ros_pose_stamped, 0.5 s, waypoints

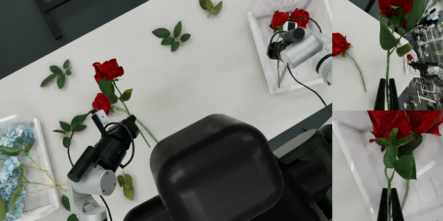R 303 -545 59, 25 -18 -95, -58 -81 0, 5. L 305 65 221, 50 -66 -56, -10 -68 72, 6. Camera 143 25 1175, 14 -8 -99, -46 -89 0
right_pose: {position: {x: 0.3031, y: -0.5447, z: 0.0595}, orientation: {x: 0.941, y: -0.302, z: 0.146, w: 0.047}}
right_gripper: {position: 0.0052}
left_pose: {position: {x: 0.3045, y: 0.0655, z: 0.2208}, orientation: {x: 0.881, y: 0.059, z: 0.255, w: 0.394}}
left_gripper: {position: 0.0058}

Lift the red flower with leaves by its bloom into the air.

right_pose: {position: {x: 0.3031, y: -0.5429, z: 0.0482}, orientation: {x: 0.941, y: -0.303, z: 0.146, w: 0.046}}
right_gripper: {position: 0.0000}
left_pose: {position: {x: 0.3118, y: 0.0243, z: 0.2378}, orientation: {x: 0.848, y: 0.066, z: 0.254, w: 0.461}}
left_gripper: {position: 0.0000}
